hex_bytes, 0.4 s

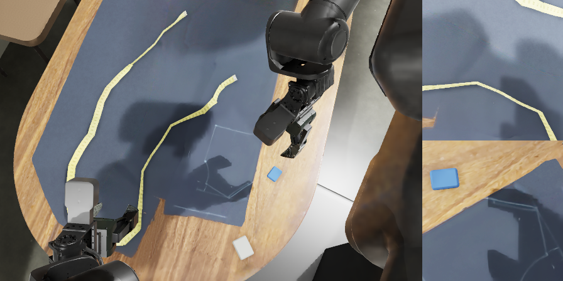R 153 850 307, -15 98 -15, -70 0 72, 60. L -213 815 149, 4 84 54, 100 0 -7, 60. Camera 951, 0 94 35, 100 0 0

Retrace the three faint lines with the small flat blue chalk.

done
